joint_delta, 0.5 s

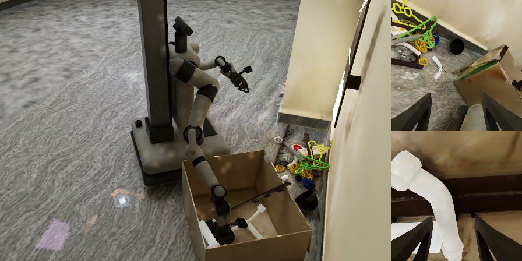R joints 34 47 51 -54 -22 8 -65, 15 -671 41, -1 0 -100, 8 -100 0, 47. L joints 11 44 6 -137 76 61 -21, 428 57 365, 26 -91 -31, -58 -41 70, 54. Torso joints 41. Base. Camera -385 -1556 1297, 25 79 -56, 95 -30 0

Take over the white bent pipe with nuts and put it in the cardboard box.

R524491534434497521478501 L500500500500500500500501 B500500500
